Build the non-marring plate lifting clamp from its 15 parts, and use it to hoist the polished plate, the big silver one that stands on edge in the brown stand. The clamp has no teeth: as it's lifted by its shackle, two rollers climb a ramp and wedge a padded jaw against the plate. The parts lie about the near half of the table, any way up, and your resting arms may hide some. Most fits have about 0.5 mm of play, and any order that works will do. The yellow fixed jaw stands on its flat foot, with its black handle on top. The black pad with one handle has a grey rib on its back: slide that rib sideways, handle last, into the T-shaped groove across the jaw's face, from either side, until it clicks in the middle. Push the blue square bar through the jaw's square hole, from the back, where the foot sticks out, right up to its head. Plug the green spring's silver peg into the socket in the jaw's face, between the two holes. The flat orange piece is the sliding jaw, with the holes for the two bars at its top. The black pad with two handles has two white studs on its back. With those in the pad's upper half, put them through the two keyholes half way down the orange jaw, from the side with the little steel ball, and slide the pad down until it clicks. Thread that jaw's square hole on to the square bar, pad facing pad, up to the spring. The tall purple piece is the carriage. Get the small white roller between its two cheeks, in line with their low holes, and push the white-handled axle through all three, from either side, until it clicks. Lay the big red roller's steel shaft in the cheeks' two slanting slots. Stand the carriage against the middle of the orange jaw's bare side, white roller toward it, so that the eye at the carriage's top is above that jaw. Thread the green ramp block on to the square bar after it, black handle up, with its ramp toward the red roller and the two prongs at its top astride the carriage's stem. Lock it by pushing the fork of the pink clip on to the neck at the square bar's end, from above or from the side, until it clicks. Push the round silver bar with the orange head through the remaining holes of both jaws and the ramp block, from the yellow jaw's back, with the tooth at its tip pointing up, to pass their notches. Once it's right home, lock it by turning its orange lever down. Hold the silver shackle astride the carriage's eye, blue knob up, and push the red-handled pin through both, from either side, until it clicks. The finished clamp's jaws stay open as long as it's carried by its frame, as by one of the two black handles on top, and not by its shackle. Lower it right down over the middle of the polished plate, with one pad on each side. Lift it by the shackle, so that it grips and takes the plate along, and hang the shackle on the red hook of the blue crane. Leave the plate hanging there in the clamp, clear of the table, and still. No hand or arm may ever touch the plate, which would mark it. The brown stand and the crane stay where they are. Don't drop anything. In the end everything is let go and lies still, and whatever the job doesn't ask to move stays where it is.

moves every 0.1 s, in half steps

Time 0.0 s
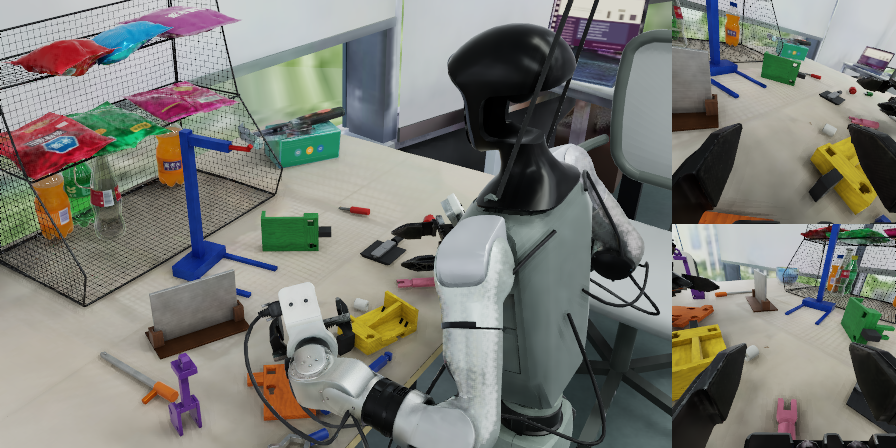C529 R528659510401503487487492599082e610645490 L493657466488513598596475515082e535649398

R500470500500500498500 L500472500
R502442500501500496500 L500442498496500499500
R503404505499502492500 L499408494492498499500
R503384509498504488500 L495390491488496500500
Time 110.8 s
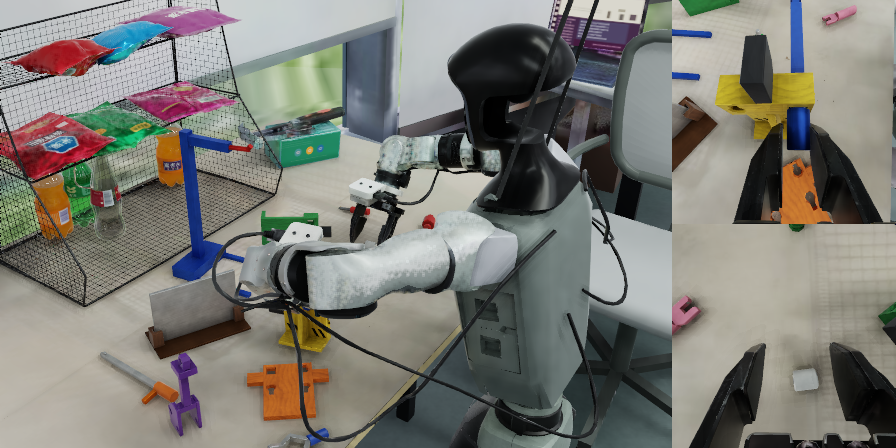C529 R516671532466583455421501562051e571622529 L493653465522573565594502467017e503599401

R464482454466516535500
R464480456466516535500
R462478454464514535500
R462476454464514535500
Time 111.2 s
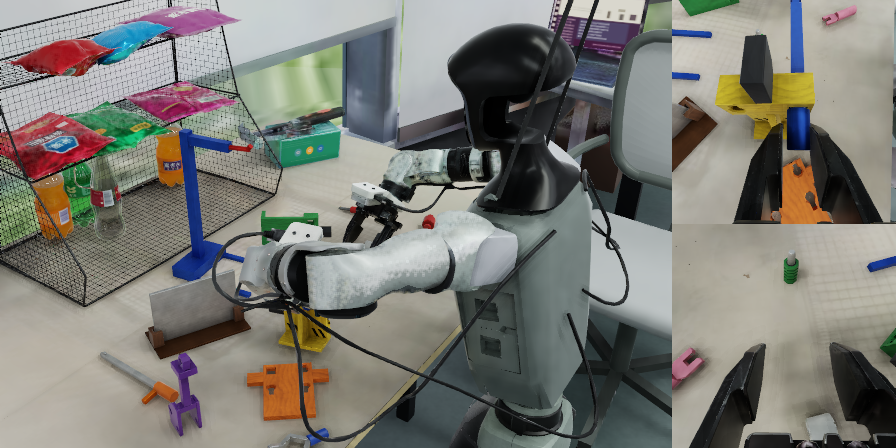C529 R512670525448565445428501569051e575627528 L493653465522573565594502467017e503599401

R464478456467514533500
R467478461471514532500
R474480470478510527500
R477482476483506520500
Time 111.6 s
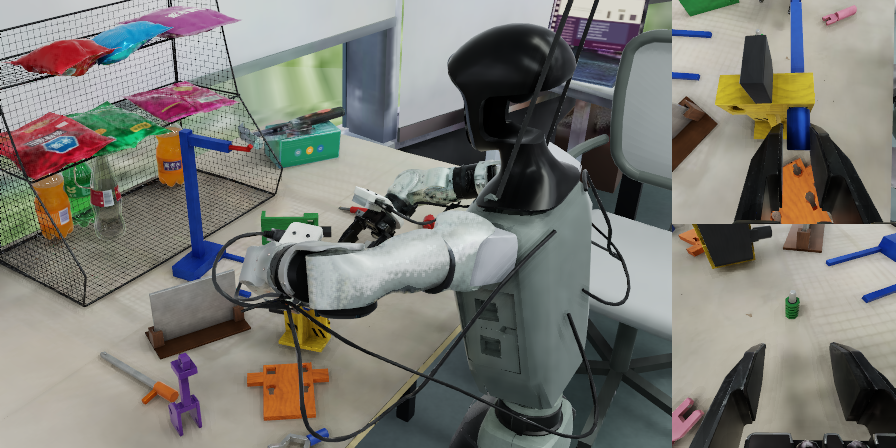C529 R508669518435548441433502574051e577632526 L493653465522573565594502467017e503599401

R479486481488504514500
R482492483490504511500
R486496486490504511500
R486496486490504511500
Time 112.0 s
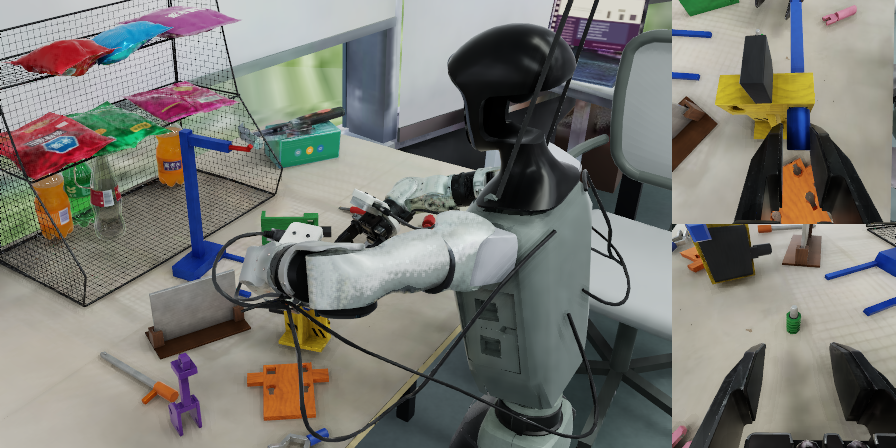C529 R506669516432542440434502575051e576634525 L493653465522573565594502467017e503599401

R486494486490504511500
R488494488491504509500
R491494493493502505500
R494494497
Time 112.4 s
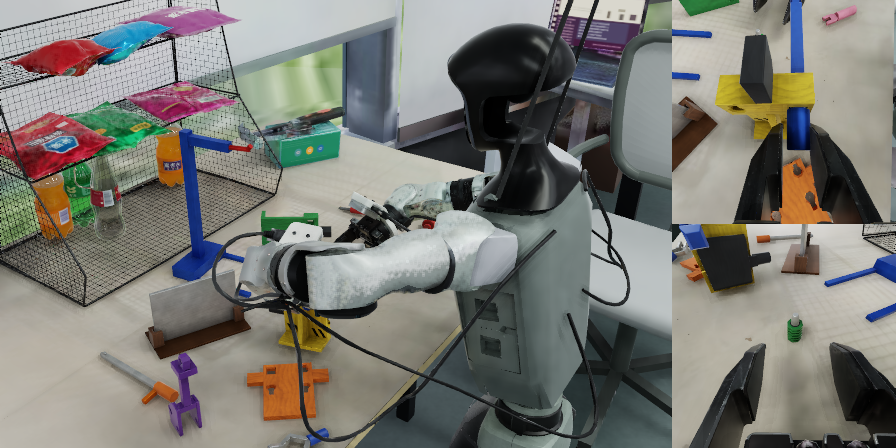C529 R504669514430538440436503577051e576636523 L493653465522573565594502467017e503599401

R496494497
R496492497
R496492497
R496492497
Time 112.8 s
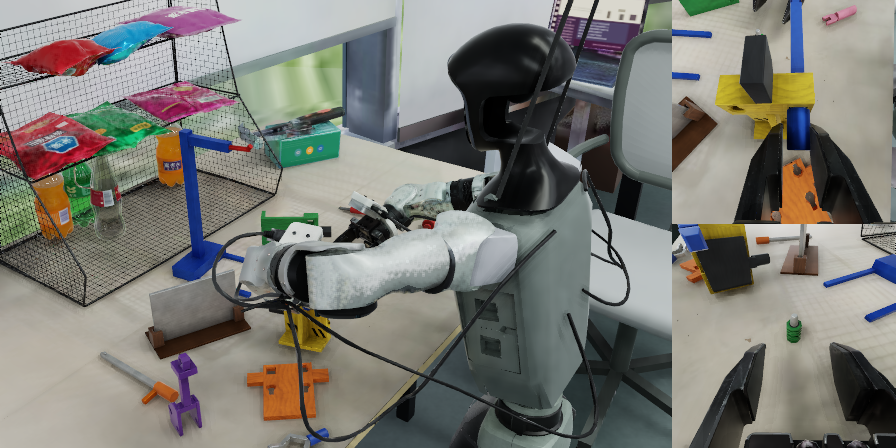C529 R504669514429537440436503577051e576636523 L493653465522573565594502467017e503599401

R496494497
R498496498
hold
hold
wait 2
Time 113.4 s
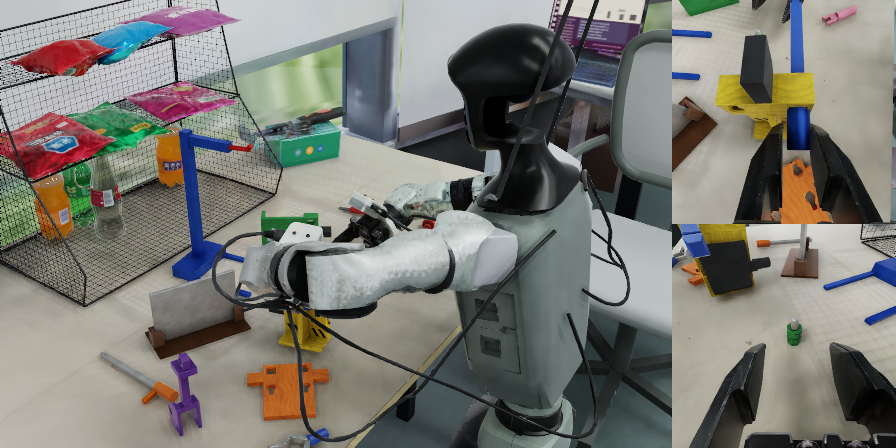C529 R504668514429536439436503577051e575636523 L493653465522573565594502467017e503599401

R485508490502502502489
R476516482502502502489
R474520482502500500493
R485520490
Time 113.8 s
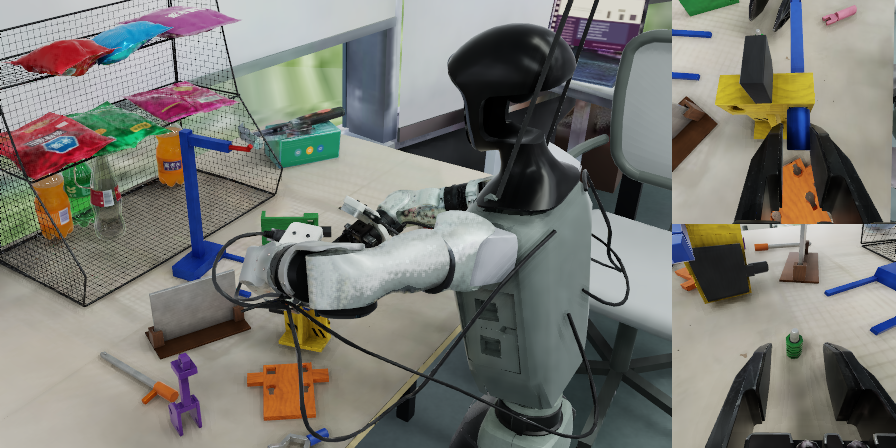C529 R500669511428534439436503577040e573638522 L493653465522573565594502467017e503599401

R489518492
R491518491
R489516490
R491514493
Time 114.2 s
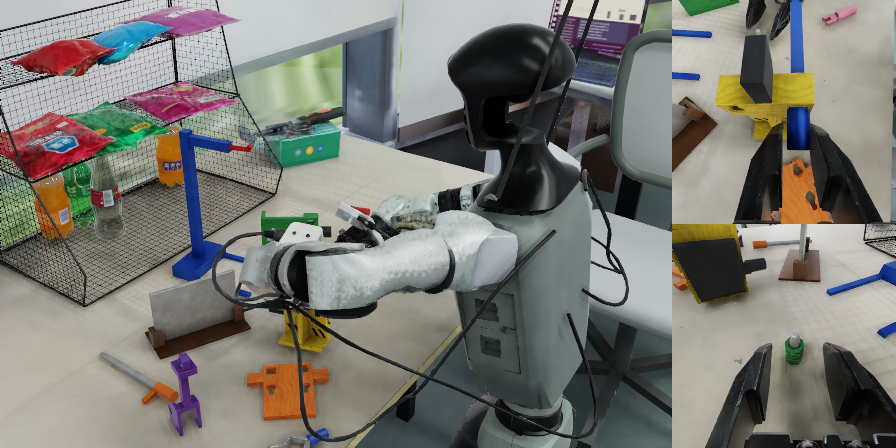C529 R497671509428534440437503577040e570639521 L493653465522573565594502467017e503599401

R493514493
R493514491
R491514491
R495512493
